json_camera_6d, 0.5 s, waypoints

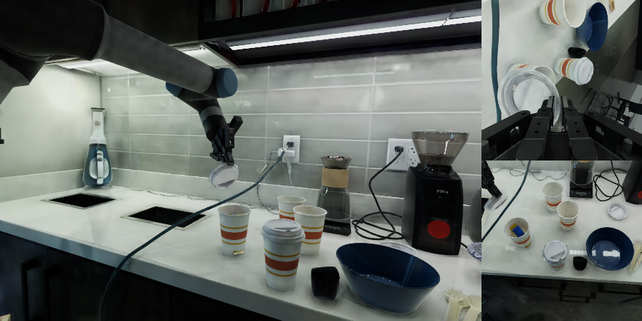R -36 2 695, 31 78 -54, 47 -62 -63, 9. Camera 308, 3 -99 -10
{"arm": {"position": [-0.036, 0.002, 0.695], "rotation": [0.825, 0.057, 0.563, 0.470, -0.622, -0.626], "gripper": 0.009}}

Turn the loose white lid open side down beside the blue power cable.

{"arm": {"position": [-0.193, 0.037, 0.727], "rotation": [0.849, -0.001, 0.529, 0.155, -0.956, -0.250], "gripper": 0.000}}
